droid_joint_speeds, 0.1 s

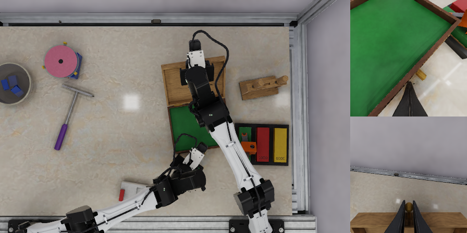R joints 27 131 121 -25 15 10, 594 -157 201, 82 12 -55, 15 -99 0, 15. L joints -70 149 126 -31 -20 -27, 272 -173 31, 51 -40 -76, -59 -81 3, 0. Camera 355 -94 1230, 5 -1 -100, 0 -100 1

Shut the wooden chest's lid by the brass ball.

[0.03, -0.22, -0.22, 0.01, 0.02, 0.01, 1.00, -0.11, -0.22, -0.42, 0.04, -0.14, -0.11, 1.00]
